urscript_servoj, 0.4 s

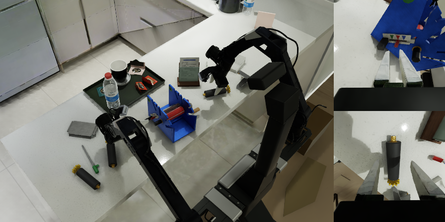R joints 8 125 -77 26 0 -56, 410 -275 63, 25 5 -97, 87 -45 20, 60. L joints -7 156 -110 21 -70 26, 481 119 60, 1 -95 -30, -73 -22 65, 18. Camera -235 649 1148, 48 -45 -75, -69 -73 0
servoj([0.1340, 2.1762, -1.3500, 0.4498, -0.0066, -0.9846]) # right
rq_move(100) # right
servoj([-0.1280, 2.7141, -1.9169, 0.3605, -1.2189, 0.4461]) # left
rq_move(208) # left

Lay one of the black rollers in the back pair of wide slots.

servoj([0.1368, 2.2232, -1.3043, 0.3524, -0.0162, -0.9752]) # right
rq_move(101) # right
rq_move(209) # left
